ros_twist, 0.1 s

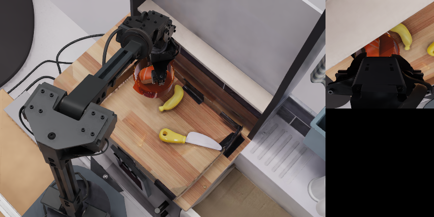R 286 111 77, -1 1 -100, -52 -86 0, 41. Camera 32 -173 869, 24 25 -94, 72 -69 0

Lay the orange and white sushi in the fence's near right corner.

twist: {linear: {x: 0.019, y: 0.016, z: -0.015}, angular: {x: 0.03, y: -0.07, z: -0.12}}
gripper: {position: 0.040}
